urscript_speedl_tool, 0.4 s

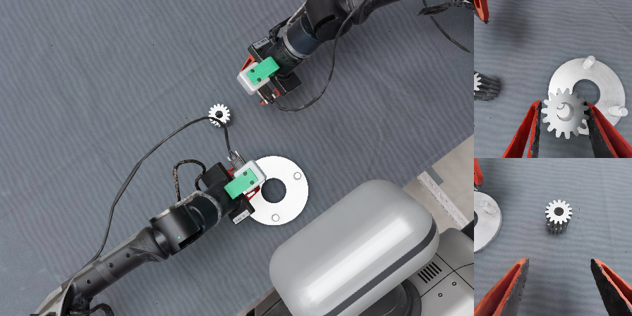R 36 1253 212, -52 76 -39, -61 -1 80, 58. L 20 1258 35, 51 77 38, 60 -1 -80, 42. Camera 1344, 0 100 6, 100 0 0

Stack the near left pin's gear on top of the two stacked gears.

speedl(in_tool([0.000, 0.000, 0.000, 0.00, 0.00, 0.00]), a=5) # right
rq_move(90) # right
speedl(in_tool([0.000, -0.059, -0.001, 0.00, 0.00, 0.00]), a=5) # left
rq_move(175) # left
